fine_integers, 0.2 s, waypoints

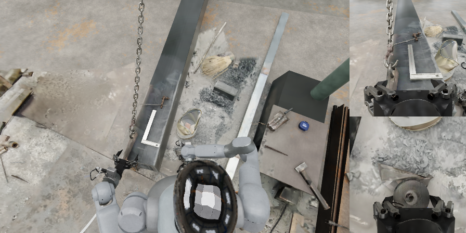R 346 -9 41, 9 0 -100, 6 -100 0, 81. L 303 337 404, 79 -21 -58, -27 -96 -1, 97. Camera 19 57 1546, 41 2 -91, 1 -100 -2
34646,-936,4134,31370,895,1344,8142,30326,33745,40414,26677,-3696,13831,9660

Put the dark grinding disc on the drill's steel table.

34715,-916,4362,31379,901,1339,4016,30325,33745,40414,26677,-3696,13830,9660
